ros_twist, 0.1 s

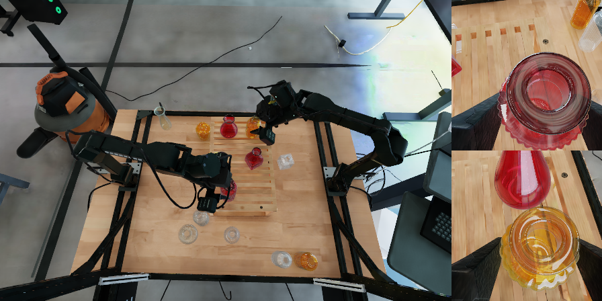R 172 -80 234, 11 68 -72, 99 -16 0, 58. L -87 17 259, -13 -67 -73, -98 19 0, 54. Camera -255 21 927, 42 1 -91, 2 -100 0

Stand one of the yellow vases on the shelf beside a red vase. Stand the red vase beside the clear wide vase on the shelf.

right_twist: {linear: {x: -0.001, y: -0.005, z: -0.005}, angular: {x: 0.00, y: 0.00, z: 0.00}}
right_gripper: {position: 0.044}
left_twist: {linear: {x: -0.001, y: -0.002, z: -0.004}, angular: {x: 0.00, y: 0.00, z: 0.00}}
left_gripper: {position: 0.039}
